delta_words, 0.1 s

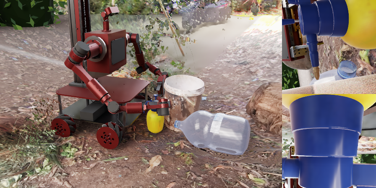R 114 756 1781, -10 52 85, -99 0 -12, 84. L 141 726 1980, -24 33 -91, 10 94 31, 91. Camera 977, 0 34 94, 100 0 0

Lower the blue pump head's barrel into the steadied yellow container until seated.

R right 1 down 8 away 17 tipaway 4 ccw 3 tipleft 1 close 1 L left 3 up 1 near 2 tipaway 0 open 1
